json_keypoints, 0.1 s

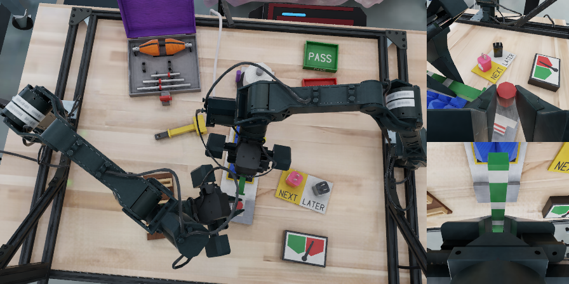R -103 -35 120, -59 5 -80, -11 -99 2, 14. L -180 -24 154, 24 -83 -51, -96 -28 0, 18. Camera -258 27 964, 26 2 -97, 8 -100 0
{"right": {"points": [-31.3, -41.2, 216.6, -100.7, -18.5, 119.8, -104.4, -52.0, 120.5]}, "left": {"points": [-208.9, 75.5, 214.9, -198.2, -29.2, 154.1, -161.7, -18.5, 154.1]}}

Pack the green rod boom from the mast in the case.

{"right": {"points": [-31.3, -41.2, 216.4, -101.4, -25.2, 119.9, -103.6, -45.1, 120.2]}, "left": {"points": [-208.9, 75.5, 219.7, -194.0, -27.9, 158.8, -165.9, -19.7, 158.8]}}
